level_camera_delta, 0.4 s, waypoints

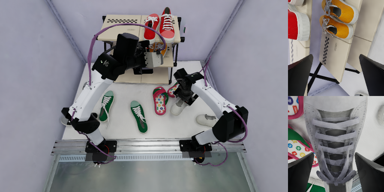R 245 704 375, 28 93 22, 69 -4 -72, 79. L -12 427 475, 55 46 70, 14 78 -62, 88. Camera 849, -1 86 50, 100 1 0

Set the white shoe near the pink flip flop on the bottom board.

R468473494511458505459 L479527471461495478500
